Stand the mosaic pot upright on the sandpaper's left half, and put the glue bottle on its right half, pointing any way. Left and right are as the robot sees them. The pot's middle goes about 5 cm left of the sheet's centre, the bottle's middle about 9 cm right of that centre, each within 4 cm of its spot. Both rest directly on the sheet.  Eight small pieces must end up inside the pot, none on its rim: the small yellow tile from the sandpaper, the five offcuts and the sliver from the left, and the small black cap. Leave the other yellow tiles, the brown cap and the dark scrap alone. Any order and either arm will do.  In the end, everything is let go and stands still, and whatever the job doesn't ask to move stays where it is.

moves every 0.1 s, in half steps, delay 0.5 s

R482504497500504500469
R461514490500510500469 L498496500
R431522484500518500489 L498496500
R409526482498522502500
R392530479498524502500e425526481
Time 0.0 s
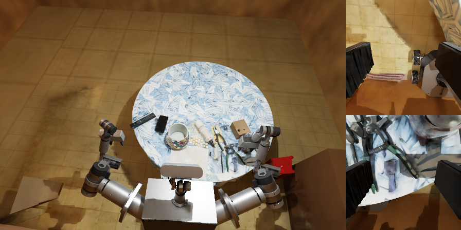C560 R628811355499600498600501493072e635794316 L404811368498600499600502494072e393793332

R382532475500528500500e418524473
R380532473500528500500
R380532473500528502500
R380532473498528502500
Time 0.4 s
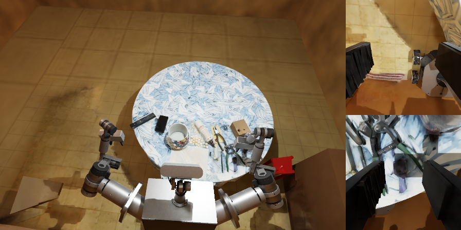C560 R616814353500600499598500480042e626796315 L404811368498600499600502494072e393793332

R378532471498528502500
R378532471498528500500
R378532471498528500500
R382534471498528502500e441496460
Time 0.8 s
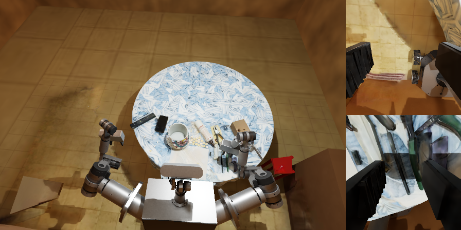C560 R592820348500600500591499458042e608800309 L404811368498600499600502494072e393793332

R386536471498528502500e454494465
R420550477498526500500
R447560481498522500500
R475554484498516500500e515512479
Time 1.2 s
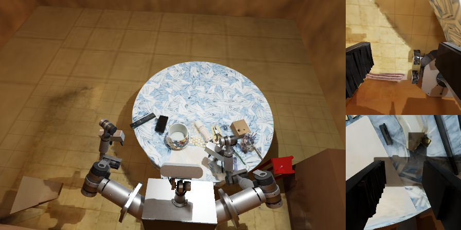C560 R564827343501600500577499436042e589801300 L404811368498600499600502494072e393793332

R489540487498510502500e532514498
R500522494
R500508494
R496504492
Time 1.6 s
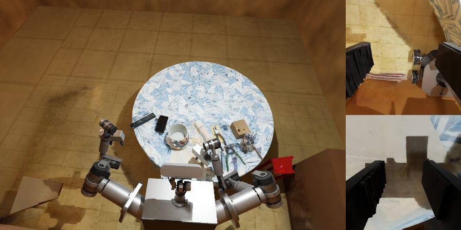C560 R550835342501600502565500424042e582801294 L404811368498600499600502494072e393793332

R496504492
R498502496
hold
hold
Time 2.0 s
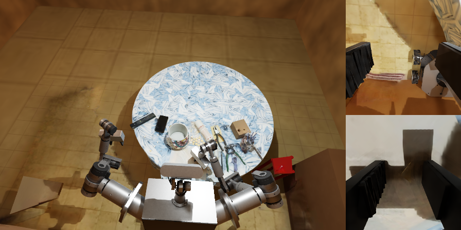C560 R549840341501600501561500421042e585802292 L404811368498600499600502494072e393793332

R498502498500498500487
R498504496500498500487
R498504496498498500495e521504519
R498504496e526504526
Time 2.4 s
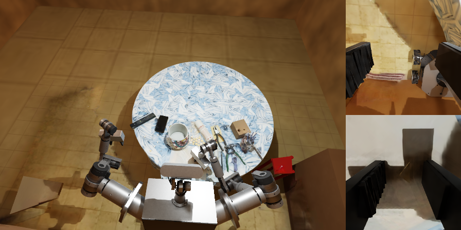C560 R549841340501600501561500421042e585802292 L404811368498600499600502494072e393793332

R500502500502496498500
R500500500500500500500
R500500500500500500500
hold
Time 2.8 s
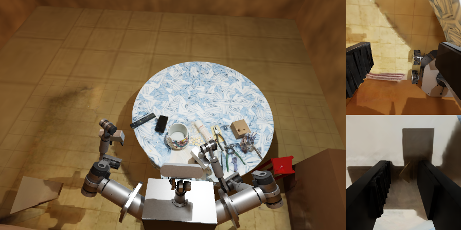C560 R548841339500600500563500422030e586803293 L404811368498600499600502494072e393793332

hold
R500502500
hold
R500502500500500500478
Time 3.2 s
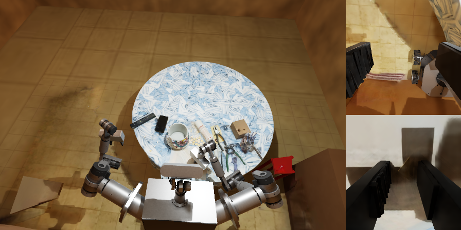C560 R548841339500600500563500422030e588803294 L404811368498600499600502494072e393793332

R500502500500500500478e511502509
R500500500500500500494e511502511
hold
hold
hold
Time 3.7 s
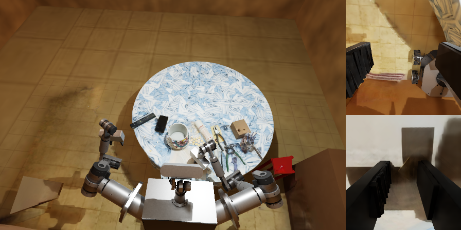C560 R548841339500600501563501422014e589803295 L404811368498600499600502494072e393793332

hold
hold
hold
hold
